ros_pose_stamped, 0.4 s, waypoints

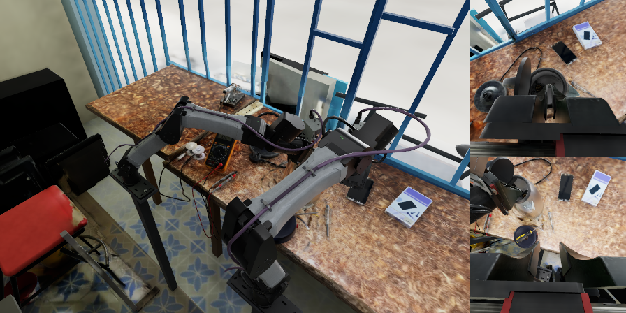R 280 -339 289, 66 19 -73, 26 -96 -1, 43. L 405 -189 184, 81 -41 -43, -46 -89 -2, 7. Camera -278 -458 853, 54 48 -70, 67 -75 0
right_pose: {position: {x: 0.2801, y: -0.3394, z: 0.2890}, orientation: {x: -0.922, y: -0.121, z: -0.365, w: 0.054}}
right_gripper: {position: 0.0433}
left_pose: {position: {x: 0.4053, y: -0.1886, z: 0.1835}, orientation: {x: 0.819, y: -0.206, z: 0.522, w: 0.119}}
left_gripper: {position: 0.0073}

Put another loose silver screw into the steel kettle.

right_pose: {position: {x: 0.2797, y: -0.3388, z: 0.2896}, orientation: {x: -0.921, y: -0.120, z: -0.366, w: 0.054}}
right_gripper: {position: 0.0435}
left_pose: {position: {x: 0.4076, y: -0.1919, z: 0.1928}, orientation: {x: 0.812, y: -0.194, z: 0.537, w: 0.122}}
left_gripper: {position: 0.0000}
